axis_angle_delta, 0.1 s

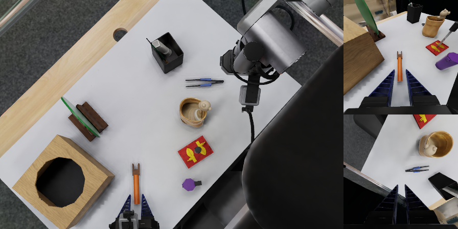R 222 -246 128, 0 0 -100, 76 65 0, 20. L 199 178 36, 59 -60 -54, -71 -71 1, 34. Camera 176 60 995, 11 -12 -99, -74 -68 0

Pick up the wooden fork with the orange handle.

right position: 0.0 0.0 0.0; rotation: 0.86 0.11 0.49 0.1; gripper: 2.0
left position: 0.0 0.2 -1.9; rotation: 0.97 -0.18 -0.18 0.4; gripper: 3.4
